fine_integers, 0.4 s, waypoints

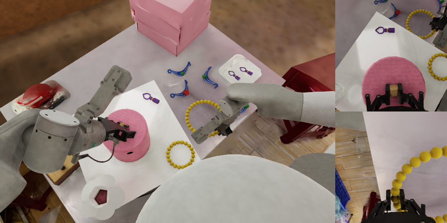R 285 -289 37, -2 0 -100, 98 17 -1, 16. L 352 46 335, 27 -40 -87, -82 -57 1, 14. Camera 108 37 897, 37 -19 -91, -47 -89 0
28463,-28906,3657,-20089,-23959,101,1594,35195,4595,33481,25118,-13036,6449,1395

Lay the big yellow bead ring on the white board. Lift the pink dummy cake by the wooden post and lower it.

28905,-28724,8680,-20131,-23750,-751,0,35677,4358,35715,25043,-13012,6768,0
